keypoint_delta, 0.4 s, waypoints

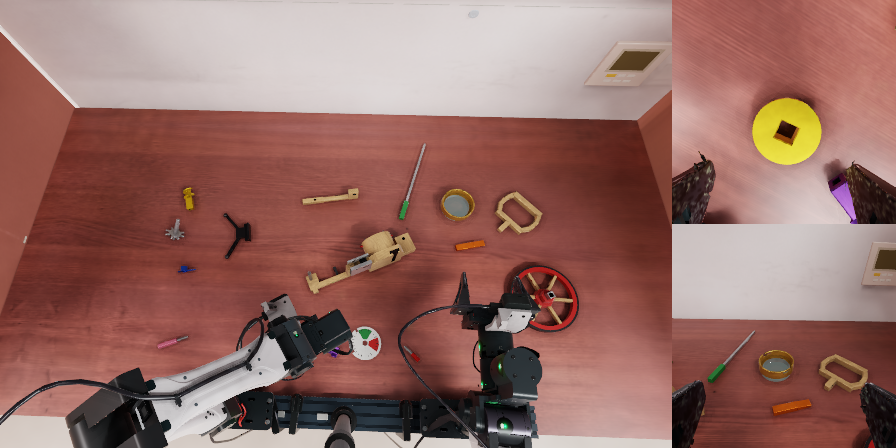R 286 744 187, 9 9 99, 100 -3 -9, 93. L -93 876 92, -12 97 22, 89 0 46, 78. Camera 934, -1 93 38, 100 1 0

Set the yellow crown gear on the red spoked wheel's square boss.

R500500500 L500537513484500503502500490
